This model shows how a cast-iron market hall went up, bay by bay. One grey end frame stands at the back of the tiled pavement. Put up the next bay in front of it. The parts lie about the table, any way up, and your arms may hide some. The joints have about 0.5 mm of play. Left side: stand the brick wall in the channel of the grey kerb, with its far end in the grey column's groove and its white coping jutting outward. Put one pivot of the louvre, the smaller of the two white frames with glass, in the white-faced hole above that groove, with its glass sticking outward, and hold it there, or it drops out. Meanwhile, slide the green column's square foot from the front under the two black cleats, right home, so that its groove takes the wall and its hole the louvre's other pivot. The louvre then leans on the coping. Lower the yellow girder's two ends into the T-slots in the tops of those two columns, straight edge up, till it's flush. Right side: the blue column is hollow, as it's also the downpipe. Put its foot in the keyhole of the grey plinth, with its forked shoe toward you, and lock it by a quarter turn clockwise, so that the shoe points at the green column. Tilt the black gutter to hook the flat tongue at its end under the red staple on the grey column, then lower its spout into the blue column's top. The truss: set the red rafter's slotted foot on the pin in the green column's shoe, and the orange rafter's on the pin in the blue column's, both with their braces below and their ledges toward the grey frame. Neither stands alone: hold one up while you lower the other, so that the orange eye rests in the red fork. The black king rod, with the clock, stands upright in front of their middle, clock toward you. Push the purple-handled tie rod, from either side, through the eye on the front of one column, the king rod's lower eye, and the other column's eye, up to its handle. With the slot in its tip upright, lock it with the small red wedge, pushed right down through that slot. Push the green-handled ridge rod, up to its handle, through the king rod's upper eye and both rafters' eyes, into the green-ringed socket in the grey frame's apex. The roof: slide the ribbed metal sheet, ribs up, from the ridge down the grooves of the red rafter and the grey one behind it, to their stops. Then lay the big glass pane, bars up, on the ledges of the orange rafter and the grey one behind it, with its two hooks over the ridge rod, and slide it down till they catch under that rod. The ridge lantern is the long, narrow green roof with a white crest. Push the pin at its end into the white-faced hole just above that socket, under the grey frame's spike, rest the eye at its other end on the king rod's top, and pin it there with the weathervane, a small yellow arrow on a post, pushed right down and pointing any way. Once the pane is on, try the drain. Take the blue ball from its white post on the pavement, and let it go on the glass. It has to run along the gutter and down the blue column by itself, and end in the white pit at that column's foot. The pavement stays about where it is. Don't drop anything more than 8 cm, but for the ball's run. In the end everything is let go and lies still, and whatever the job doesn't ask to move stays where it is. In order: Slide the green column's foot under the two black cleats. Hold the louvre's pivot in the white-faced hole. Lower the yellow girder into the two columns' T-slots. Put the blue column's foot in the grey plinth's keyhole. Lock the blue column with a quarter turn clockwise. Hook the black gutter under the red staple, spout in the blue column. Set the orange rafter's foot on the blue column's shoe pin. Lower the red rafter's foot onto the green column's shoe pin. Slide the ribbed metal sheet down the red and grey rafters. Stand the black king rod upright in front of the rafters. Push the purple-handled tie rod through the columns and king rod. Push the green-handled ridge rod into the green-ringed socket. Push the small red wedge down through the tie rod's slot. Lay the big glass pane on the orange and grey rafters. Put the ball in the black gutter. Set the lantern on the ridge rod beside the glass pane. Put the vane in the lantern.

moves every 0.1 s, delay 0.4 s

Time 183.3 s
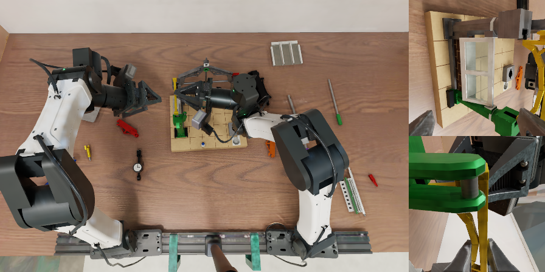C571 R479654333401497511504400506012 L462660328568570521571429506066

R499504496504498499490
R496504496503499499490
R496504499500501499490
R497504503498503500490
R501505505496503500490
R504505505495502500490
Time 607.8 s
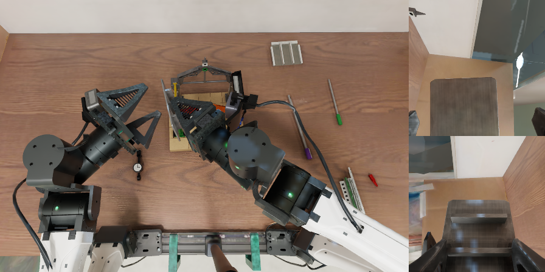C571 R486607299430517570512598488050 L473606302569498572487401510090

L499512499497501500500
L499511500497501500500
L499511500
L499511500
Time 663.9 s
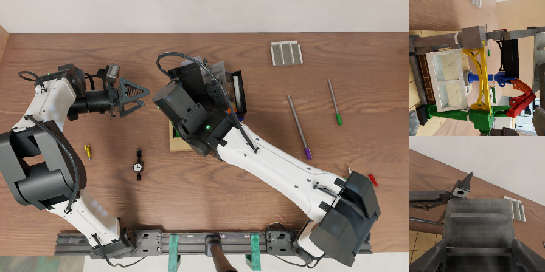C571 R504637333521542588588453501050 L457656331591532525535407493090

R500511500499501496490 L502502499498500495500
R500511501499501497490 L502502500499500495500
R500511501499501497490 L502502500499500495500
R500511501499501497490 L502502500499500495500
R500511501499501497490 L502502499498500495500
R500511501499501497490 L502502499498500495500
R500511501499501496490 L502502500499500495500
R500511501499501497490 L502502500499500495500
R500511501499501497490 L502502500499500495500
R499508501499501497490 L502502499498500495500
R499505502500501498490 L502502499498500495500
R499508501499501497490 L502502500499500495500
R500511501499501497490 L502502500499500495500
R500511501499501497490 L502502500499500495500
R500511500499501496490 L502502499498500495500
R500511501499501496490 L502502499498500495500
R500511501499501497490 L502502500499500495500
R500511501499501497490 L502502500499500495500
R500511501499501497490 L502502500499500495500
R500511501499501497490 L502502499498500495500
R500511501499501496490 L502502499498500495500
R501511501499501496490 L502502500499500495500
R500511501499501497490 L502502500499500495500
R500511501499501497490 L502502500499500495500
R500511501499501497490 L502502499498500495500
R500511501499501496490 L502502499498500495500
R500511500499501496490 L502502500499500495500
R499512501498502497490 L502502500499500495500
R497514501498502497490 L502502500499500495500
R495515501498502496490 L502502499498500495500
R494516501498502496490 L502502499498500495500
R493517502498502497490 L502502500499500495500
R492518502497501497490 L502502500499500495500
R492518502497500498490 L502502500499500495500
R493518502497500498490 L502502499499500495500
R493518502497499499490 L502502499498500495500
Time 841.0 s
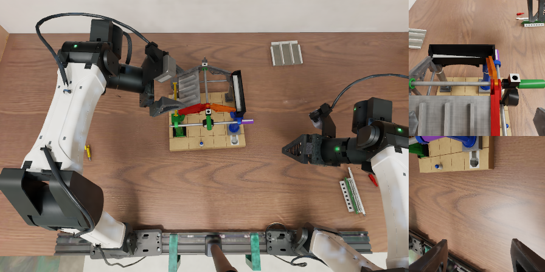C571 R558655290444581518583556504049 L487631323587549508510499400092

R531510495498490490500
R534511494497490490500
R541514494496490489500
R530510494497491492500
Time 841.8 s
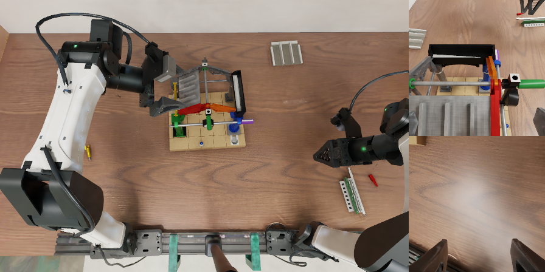C571 R583664288461592507592537516049 L487631323587549508510499400092

R533510496497492491500
R537511496497492490500
R543514495496491489500
R532511495495492492500
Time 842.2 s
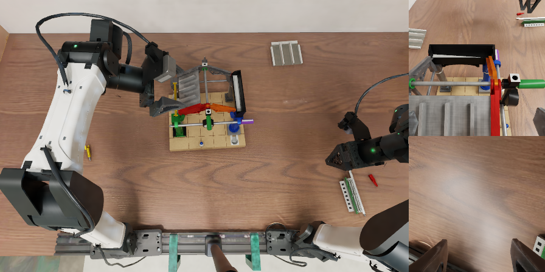C571 R593668287470595500593530520049 L487631323587549508510499400092

R532510495495492491500
R537511496495492490500
R543514494495492489500
R532511494495493492500
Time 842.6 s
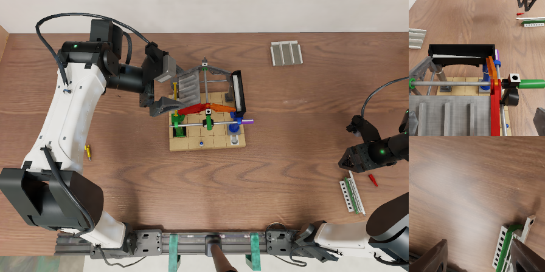C571 R604672286480598496595521525049 L487631323587549508510499400092

R530510493495493492500
R531509495495493492500
R532509495495493492500
R528509494495494493500
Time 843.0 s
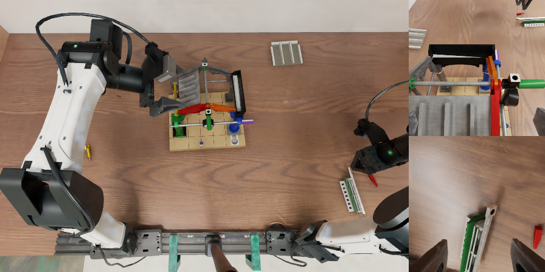C571 R615676285490599492595512530049 L487631323587549508510499400092

R523507495495495494500
R516504496496496497500
R513504497497497497500
R513504497498497497500
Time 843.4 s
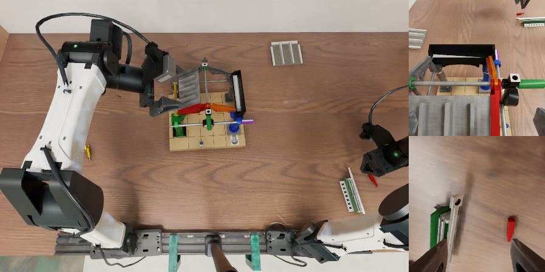C571 R624679284499599489594505535049 L487631323587549508510499400092

R512504497497497498500
R510505496497497499500
R511505498497498498500
R511504498498498498500
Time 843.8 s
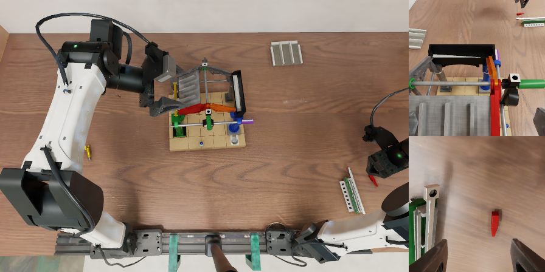C571 R629680284504599488593501537049 L487631323587549508510499400092

R509503498497498499500
R507502498
R504502499
R503502498
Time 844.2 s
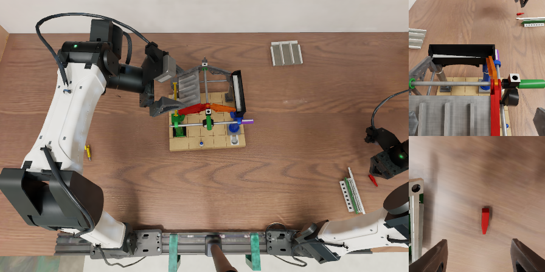C571 R631681283507599486592499539049 L487631323587549508510499400092

R502502498
R502502498
R502502498
R502502499
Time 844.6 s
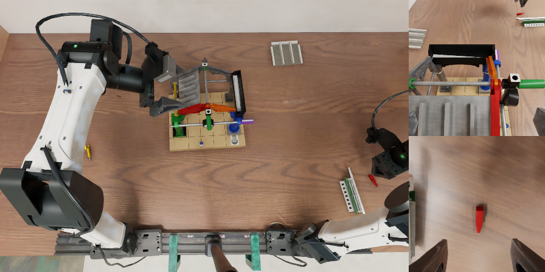C571 R633681283508599486592499540049 L487631323587549508510499400092

R502502499
R501501499
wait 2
R501505498
R502510497500501500500
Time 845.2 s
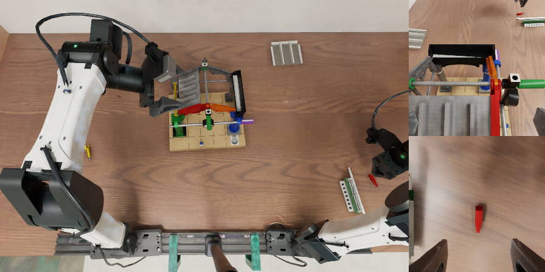C571 R633682283507599485592499540049 L487631323587549508510499400092

R502519496
R498525492498502502500
R493529488496502504500
R492523489497501504500
R493519490497501504500
R493517490497501503500
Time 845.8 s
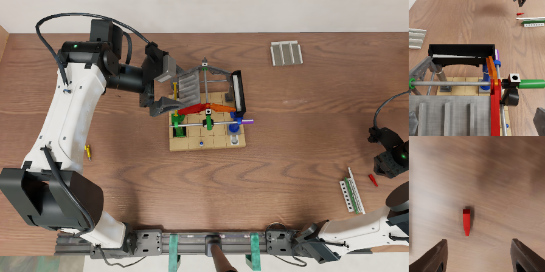C571 R636684284511599488592495539049 L487631323587549508510499400092

R493519491498501503500
R492518490497500504500
R492517490497500504500
R491515491497500504500
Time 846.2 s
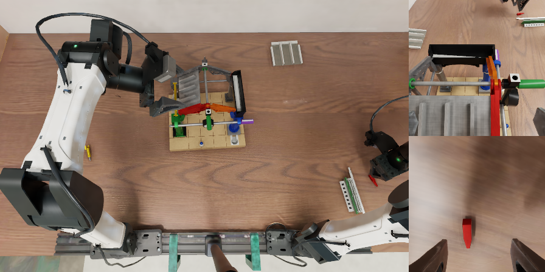C571 R636689283510599487592496538049 L487631323587549508510499400092

R491514491498500503500
R492515492498500503500
R491513492498500503500
R491511492497500504500
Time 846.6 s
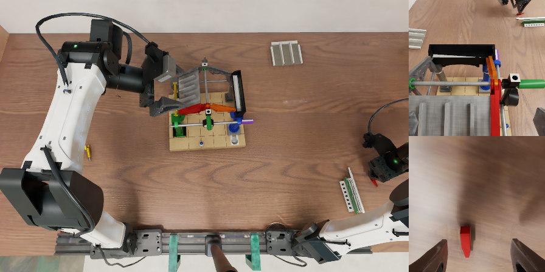C571 R636692283509599487593496538049 L487631323587549508510499400092

R491509492497500504500
R491508492497500503500
R492507493498500503500
R492507493498500503500
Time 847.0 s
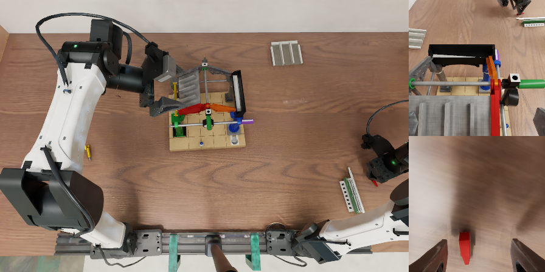C571 R636694283510599487593496538049 L487631323587549508510499400092

R492507493498500503500
R492507493498500503500
R492507493498500503500
R493506494498500503500
R495504496
R497503498
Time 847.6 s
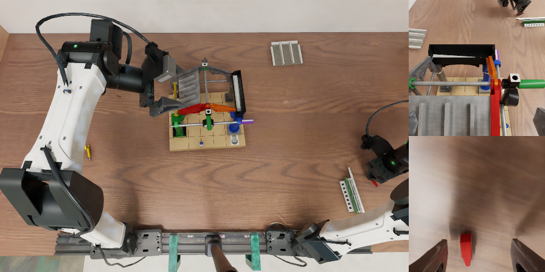C571 R636694282509599487593497538049 L487631323587549508510499400092

R497502498
R497502498
R497502498
R497502498
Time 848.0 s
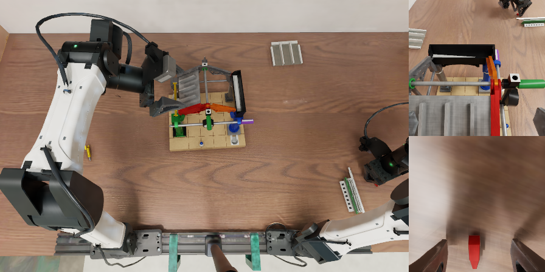C571 R635695281507599485593499538049 L487631323587549508510499400092

R497502498
R497502498
R498501499
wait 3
R500500500500500500460
R500500500500500500460
R500500500500500500473
R500500500500500500492
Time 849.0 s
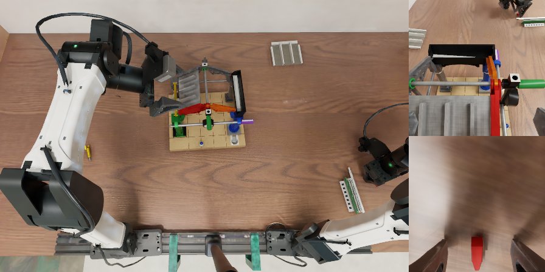C571 R635695281507599485593499538049 L487631323587549508510499400092

R500500500500500500493
R500500500500500500493
R500500500500500500493
hold
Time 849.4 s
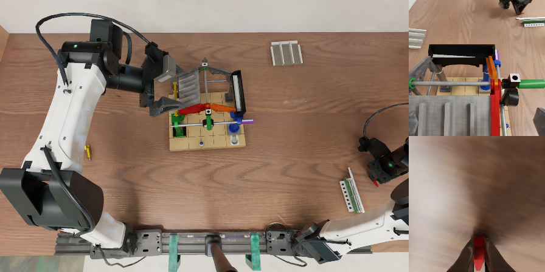C571 R635695281507599485593499538008 L487631323587549508510499400092

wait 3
R500491500 L507492502501500500500
R500482500 L514485504503500499500
R502466502502501497493 L527467507506500498500
R509451508505502493493 L537451508508500497500
R516447514510505487493 L537446504507499497500
R519452516512507484493 L531451500504497497500
R516460513512509484493 L526456499503496497500
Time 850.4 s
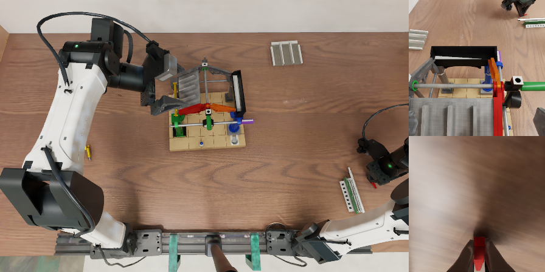C571 R632695278502598481593505538008 L489629325587548509510502400092

R513470510509508488493 L517466498502496498500
R513470509510508487493 L517462495503497497500
R512469508510509486493 L519457493504497496500
R512465507512511485493 L523450491506498494500
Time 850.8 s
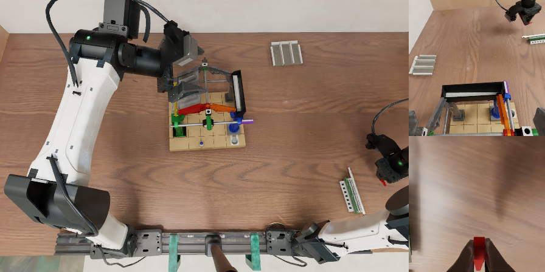C571 R634683280510599488594495534008 L501615327589544512509509401092

R507473503509509489493 L517460491505498496500
R507471502510510488493 L517454488504498494500
R508466502512513485493 L520445488505497492500
R509457502516515482493 L514444493501495488500
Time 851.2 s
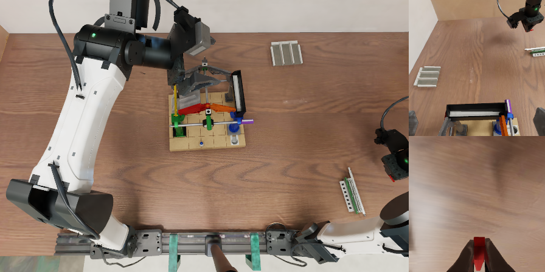C571 R637676282521598496594481527008 L508607327591540514510511401092

R509453501518516482493 L502450499495492486500
R506454500519516483493 L490461505487491484500
R505456499519516484493 L482471508482491482500
R503456497519516485493 L477480507477493482500
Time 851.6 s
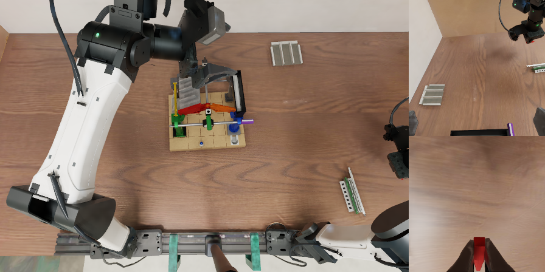C571 R639669283533594504593467516008 L515595326594531516511515402092

R502455496520515485493 L476484503474495482500
R495457507518510485493 L475485498474498482500
R488459517515504485493 L474484494475499482500
R488471517510502489493 L481489491478500487500
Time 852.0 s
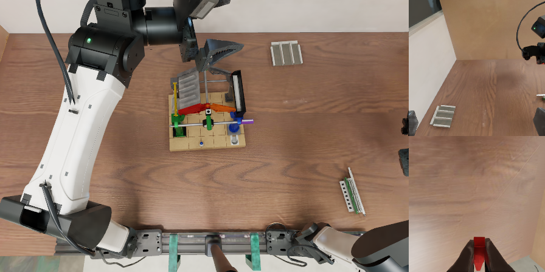C571 R641656284549586515587451496008 L511584331596515523523507403092

R484476520508499490493 L484492489479501490500
R480476524507496489493 L485492489483502491500
R475473529508493488493 L482491489485502491500
R482476520507496490493 L486493490487501493500
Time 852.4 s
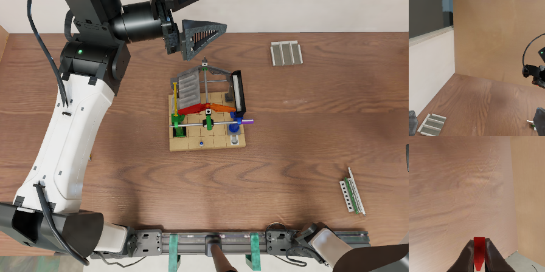C571 R639646287561576524580441485008 L503580333597501525525485404092

R481476517507497490493 L487495488486502494500
R476475519508496490493 L485495487487502494500
R470471524509494489493 L482495486487502493500
R479475516508497491493 L487495488489501494500
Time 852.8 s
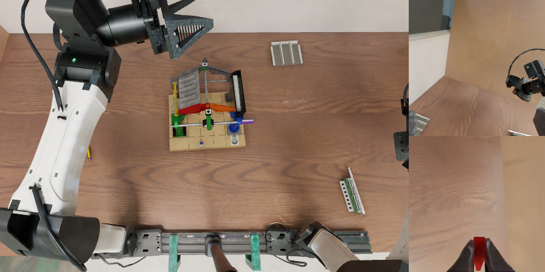C571 R632641296564569533575435489008 L498579332597496524521472407092

R478475513509497492493 L488498486486502495500
R474474514510496492493 L486499485486502495500
R467470518512494491493 L483499483486502495500
R476475511510497493493 L487499486488501496500
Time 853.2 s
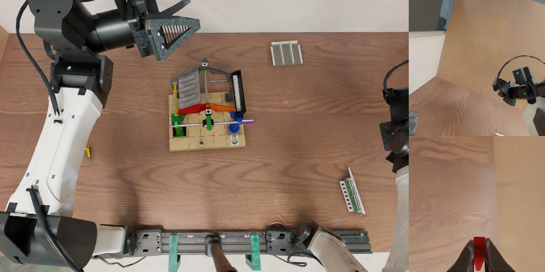C571 R624637303567562542570429493008 L493578329597492522517463409092

R476476508510498494493 L489501485486501497500
R471474508512497494493 L487503483487501497500
R464470511514494494493 L485502481488502497500
R475475505512497496493 L489501485489501497500
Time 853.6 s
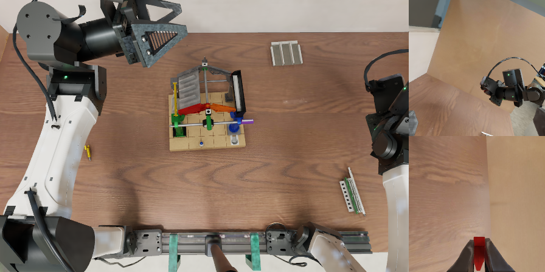C571 R615632309567554551565424495008 L489579325598490520513454412092

R475476502512497496493 L490505485485501498500
R470475502513496496493 L489507483486501498500
R462471504514494496493 L486506479487501498500
R474475500512497498493 L490504484488500498500
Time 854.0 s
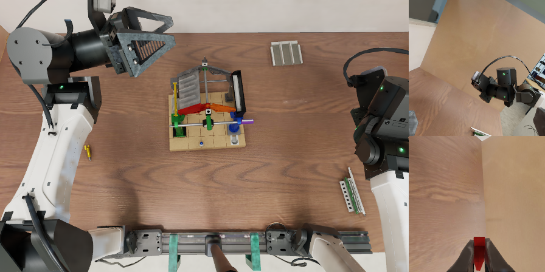C571 R606627313565546561561421494008 L485581321598490518510447416092

R474476497512498499493 L491504491485499497500
R470475496514497500493 L491503494488497497500
R462471496516494500493 L488502495490496497500
R475476494513497501493 L491499495494496497500
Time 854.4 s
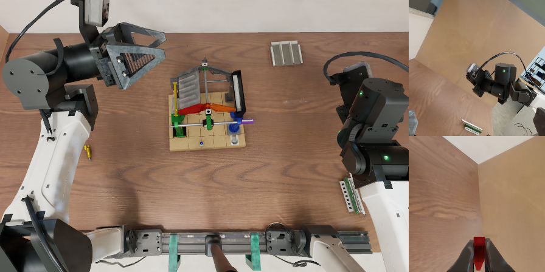C571 R595622316561538570558419493008 L481584316598492517509440421092

R475477491513498501493 L491497503497494497500
R471476490514496502493 L490495511499491496500
R463473488516494503493 L487494516503488497500
R477478488513497503493 L490491512507489497500
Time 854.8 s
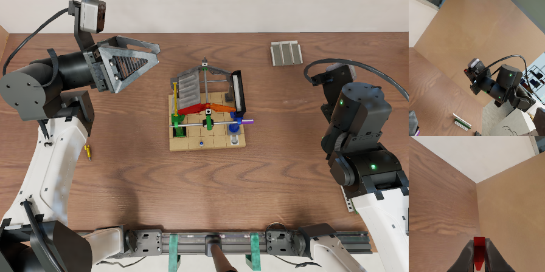C571 R584617317555530578557419490008 L478587315598493520510431428092

R478479485512497505493 L488489513511487499500
R474479483513496506493 L486491515509485499500
R466475480515494507493 L483491519509483500500
R479479483512497506493 L488488514512486501500
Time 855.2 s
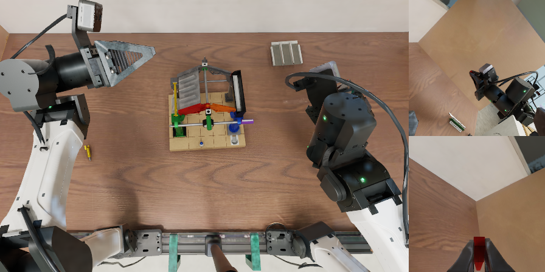C571 R573611315548521585558420487008 L475589318596494526512424436092

R482481481511497507493 L487489513512486503500
R478480477512495509493 L484491514510485504500
R472478474513493511493 L481492516510483505500
R470480475513493514493 L480495515511482508500
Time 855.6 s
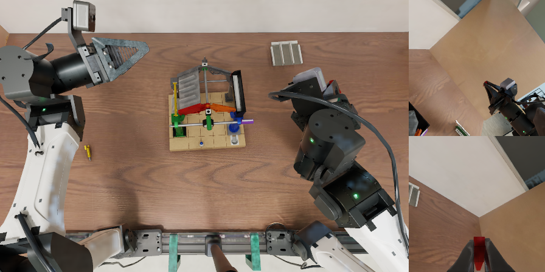C571 R562607312540514591561423485008 L472592323593494536518423439092

R469485478512493516493 L479498514510481511500
R477490483509495514493 L481495511512484511500
R477497493506497514493 L482495508513486514500
R473502502504498515493 L482499505510487514500
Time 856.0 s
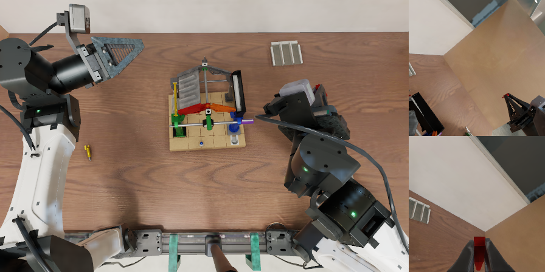C571 R551602306529506595568429484008 L467597327589498546526420446092

R465506508503497516493 L481502504509487515500
R461508509503496517493 L481503502509488517500
R463503508504496519493 L482504499508489518500
R464500507505496521493 L482504498508490519500
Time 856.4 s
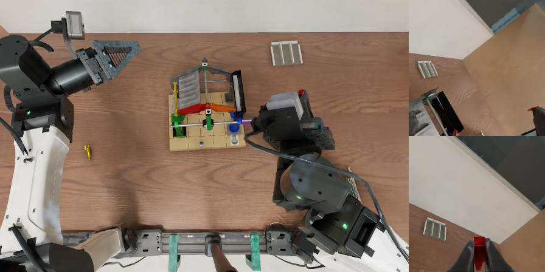C571 R542601303522503597577438484008 L463604329583507555538421453092

R475492503505497518493 L486497499509492516500
R473492502505496519493 L487499497508494517500
R468493502505496520493 L486503492504495517500
R461498504504495521493 L485507489503495519500
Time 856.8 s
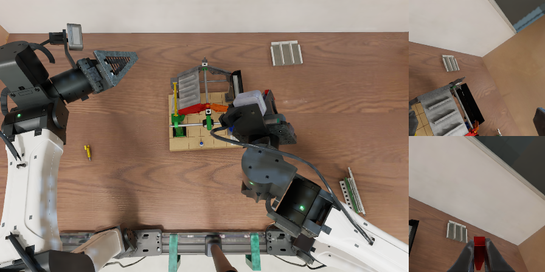C571 R528610309518507598581443489008 L458611328576520561551423461092

R470496502503496517493 L487499494507496517500
R471495501503496519493 L488500491507498517500
R466495501504495521493 L488504486503499517500
R459501502504494521493 L488509482501500518500
